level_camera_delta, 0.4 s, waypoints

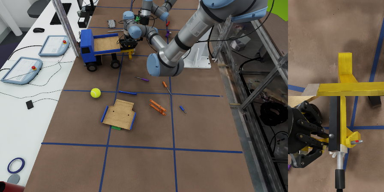R -22 874 1191, -17 83 -52, -16 50 85, 0. L -122 924 1104, -6 100 4, -98 -5 -18, 20. Camera 998, 0 82 57, 100 0 0

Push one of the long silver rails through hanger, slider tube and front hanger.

R486499498500500500500 L498498499500500500480
